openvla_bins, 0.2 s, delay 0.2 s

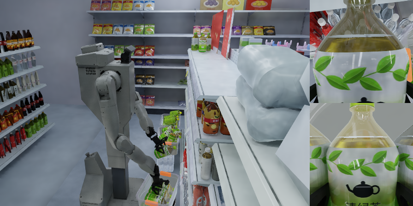R 34 749 1985, 20 94 27, -34 32 -89, 86. L 87 438 2160, 61 78 12, -24 33 -91, 87. Base. Camera 385, 0 -94 -34

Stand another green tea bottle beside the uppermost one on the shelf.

129 127 128 128 128 129 192 128 128 128 128 128 128 194 128 128 128
